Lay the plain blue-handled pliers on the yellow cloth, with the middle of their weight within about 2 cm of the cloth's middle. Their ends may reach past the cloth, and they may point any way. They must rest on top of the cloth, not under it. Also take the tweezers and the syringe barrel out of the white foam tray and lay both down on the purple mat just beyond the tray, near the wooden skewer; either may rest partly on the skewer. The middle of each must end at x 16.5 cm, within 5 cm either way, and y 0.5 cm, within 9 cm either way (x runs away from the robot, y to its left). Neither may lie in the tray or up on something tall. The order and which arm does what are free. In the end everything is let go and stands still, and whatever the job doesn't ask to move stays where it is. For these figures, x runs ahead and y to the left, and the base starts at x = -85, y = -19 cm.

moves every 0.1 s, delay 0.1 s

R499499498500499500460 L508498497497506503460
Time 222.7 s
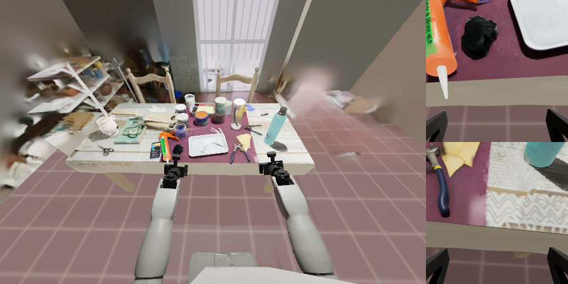C548 R588679365509560579599484501089e580652213 L443681364492560580599516498089e450652212 E500549

R496500496499499501460 L516498493494512505460
R495500493498498501469 L519496491492516507464
R493499492498497501489 L515495491492515508484
R492498490497496501500 L514493493493515509500
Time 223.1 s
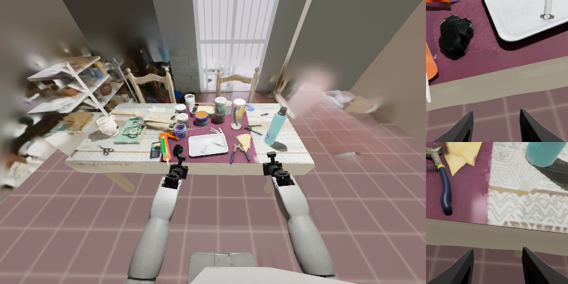C548 R587678364507561579599484503044e581651212 L451680361501566575596521480040e441650213 E500549

R492498488497497501500 L517492494493516508500
R491497487497496501500 L517493493492516508500
R489498485496495502500 L514493494493516508500
R488497483496495502500 L514492495493516508500
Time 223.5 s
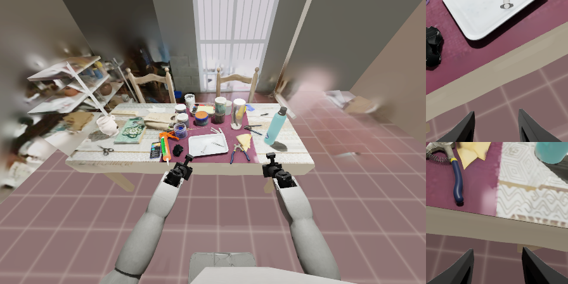C548 R583677359502564577599485509044e584651209 L460678358510574566586527456039e427646218 E500549

R490496483496495501500 L515492494493515508500
R488496483496495501500 L515491495493515509500e498498516
R488497483496495501500 L516491496493515508500e513504513
R489496484496495501500 L524493493492516507500
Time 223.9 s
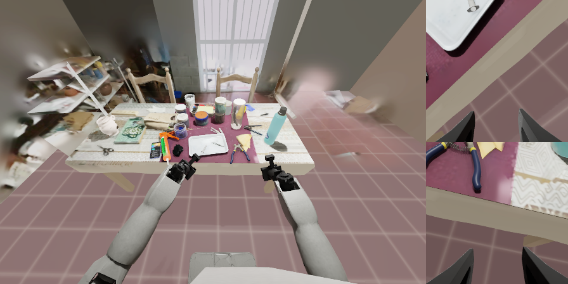C548 R579675353497568573598487516044e588650206 L465675356514581556570532436039e417642226 E500549

R489497483495494502500 L530494490491517506500
R489496484496494502500 L522491494493516507500e487489527
R491495484496495501500 L513488500495514508500
R489496483496495501500 L515490498494515508500
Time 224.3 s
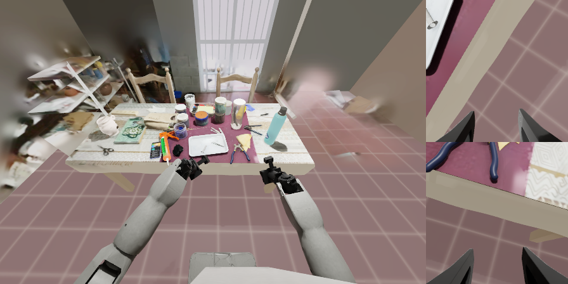C548 R574673347490572569596491525044e594649203 L476674352518589542550529418039e417640234 E500549

R491497482495495500500e588469512 L518491496493516507500
R495495482494495499500e587465515 L515490499493515507500e499489530
R493492479494493499500e581464517 L514490500494515508500e506493528
R492491477494493499500e574463517 L521491499494515507500
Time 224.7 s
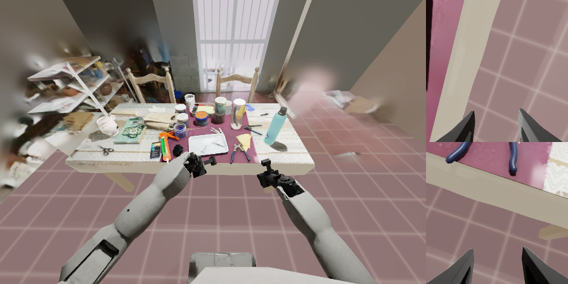C548 R570672342485575565595494530044e611643204 L483670349515595529527524407039e412633247 E500549

R490492475493492500500e566464516 L527495491491517506500
R490493474493492500500e556466515 L522491497493516507500
R492492477494493500500e547469514 L518488501494515507500e510489531
R497493487497495499500e534476513 L511492503497509504500e509495517
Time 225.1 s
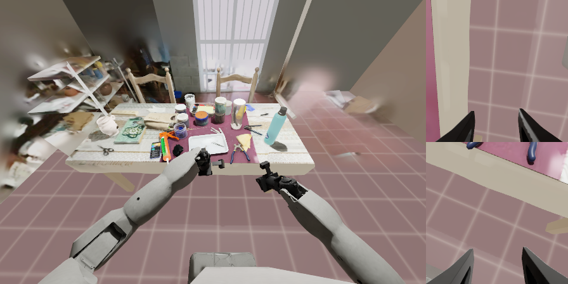C548 R565671333479579557593497537044e628634207 L492669345510599514503514401039e413629258 E500549

R499494494498497499500 L514495500497508502500
R497495497499498500500 L515498495495510504500
R493497495499498502500e515487509 L514500493494510504500
R496498496e519483512 L511497499498505502500
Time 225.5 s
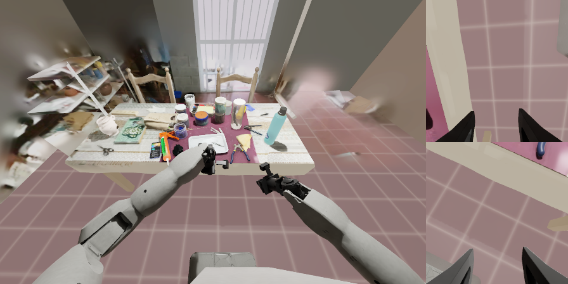C548 R564669330477581554591498542044e637628210 L496667344505600507489507401039e416627265 E500549

R503497500500499499500 L508495502499504501500e498488516
R506494505 L507498498497505502500e496485517
R497496501500499501500e513487513 L505498498497505502500
R495498498e516483515 L504495503498504502500
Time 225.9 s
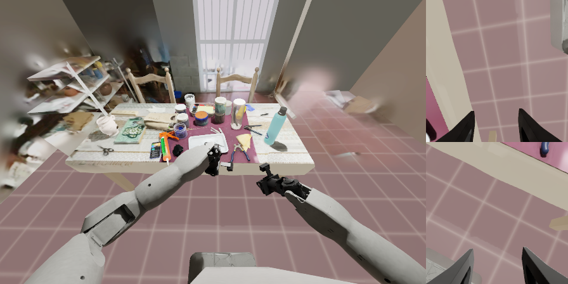C548 R563669328476582553590499543044e642623213 L500666343503600503481504402039e417623271 E500549

R501497500499499500500 L507498499497505502500
R506493507 L509500496497506503500e500486517
R499496503e508491510 L508500497498504501500e498487513
R496500499e507492508 L502497502
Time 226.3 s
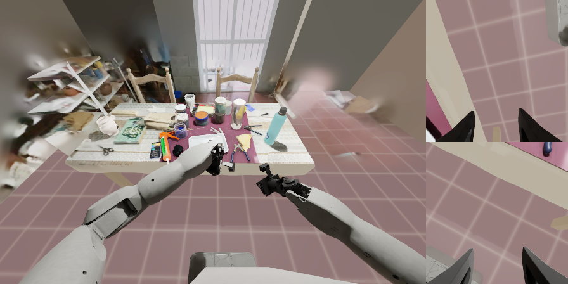C548 R563668328475582552590499544044e646619216 L503666341500600499473499404039e418620275 E500549

L496496507
R504495507 L497503500
R500499503 L500503499
hold
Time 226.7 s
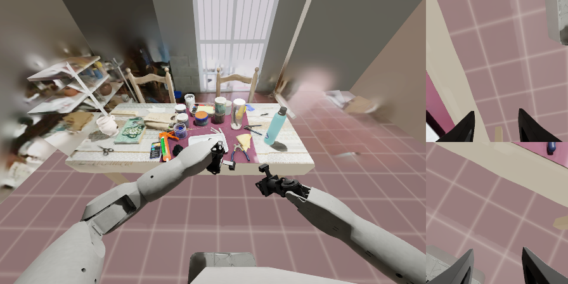C548 R563668327475582551590500544044e648617218 L502664343500600500473500404039e417618277 E500549

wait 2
B505500499
B510500499
B515500500
B519500500
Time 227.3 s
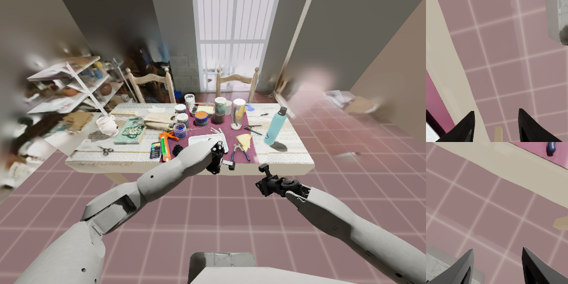C548 R562668328475582551590500544044e648617218 L502664344500600500473500404039e417618278 E500549

B520500500
B520500500
B520500500
B520500500
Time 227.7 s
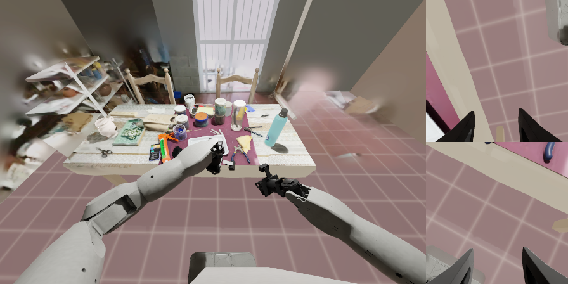C548 R562669325474582551589500545044e648619217 L502666341500600500474500403039e417620274 E500549

B520500500
B520500500
B520500500
B521500500
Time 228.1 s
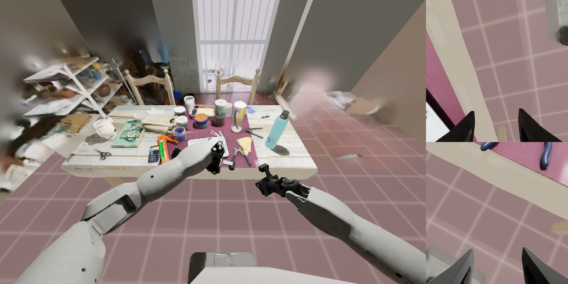C548 R565674330474582551589500545044e652624222 L505670346500600500474500403039e420624279 E500549

B521501500
B521501500
B520501500
B520501500
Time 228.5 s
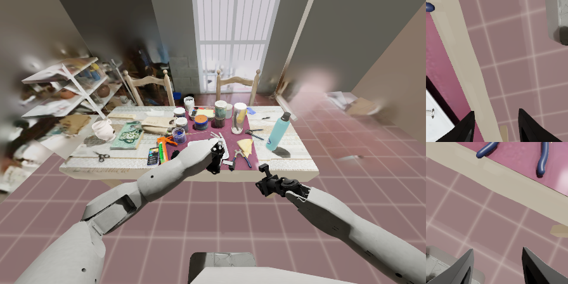C549 R561672326474582551589500545044e647621217 L501668342500600500474500403039e416622275 E500549

B520501500
B520501500
B520501500
B520501500
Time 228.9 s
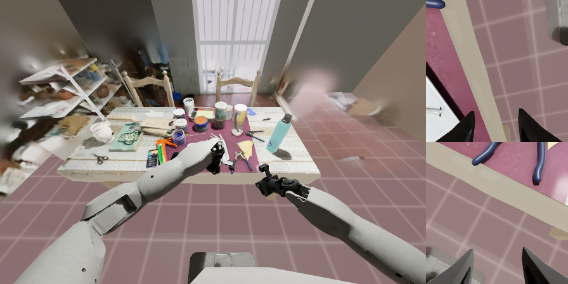C549 R562671327474582551589500545044e648621218 L502667343500600500474500403039e417621276 E500549

B520501500
B520501500
B521501500
B521501500
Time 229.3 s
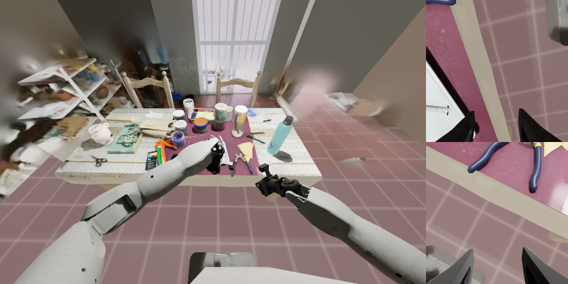C549 R565673325474582551589500545044e651623216 L505670340500600500474500403039e420624274 E500549

B521501500
B520501500
B520501500
B520501500
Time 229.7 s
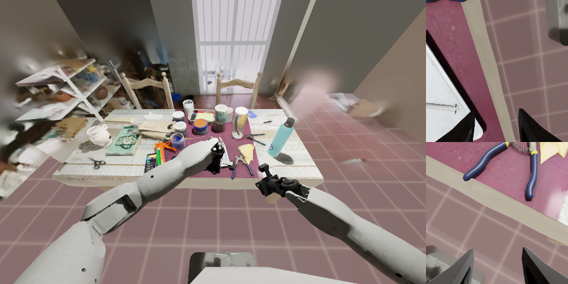C548 R562667331474582551589500545044e649617223 L502663347500600500474500403039e418617280 E500549

B520501500
B520502500
B520502500
B520502500
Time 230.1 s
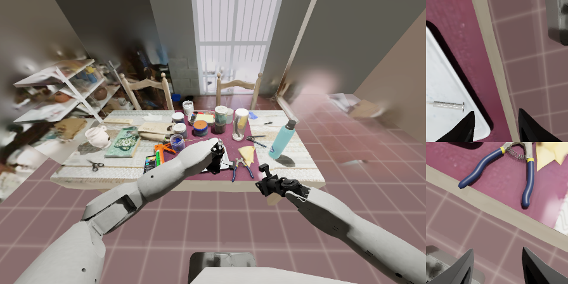C549 R558672327474582551589500545044e645622218 L498668343500600500474500403039e414622276 E500549

B520502500
B521502500
B521502500
B521502500
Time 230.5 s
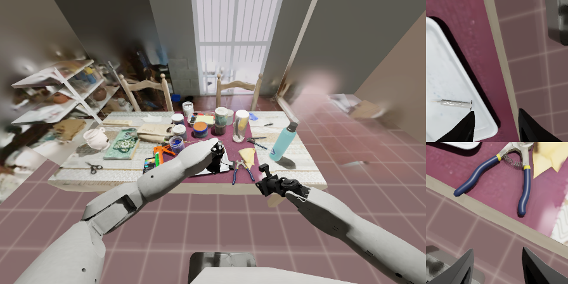C548 R564670326473582551588500547044e653619219 L504666341500600500476500403039e421620272 E500549

B520502500
B520502500
B520502500
B520502500
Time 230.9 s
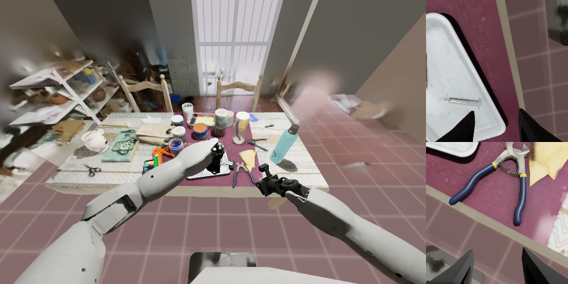C548 R562670327474582551589500545044e648619219 L502666343500600500474500403039e417620276 E500549

B520502500
B520502500
B520502500
B520502500
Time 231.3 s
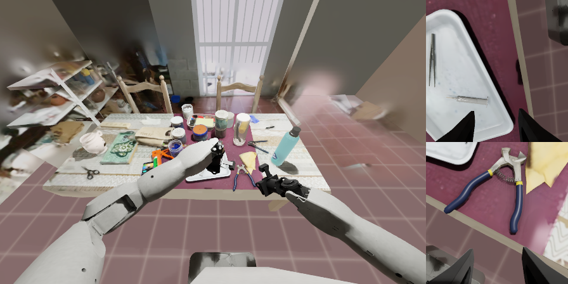C549 R562671327474582551590500545044e648621218 L502667343500600500474500404039e417621276 E500549

B521502500
B521502500
B521502500
B520502500
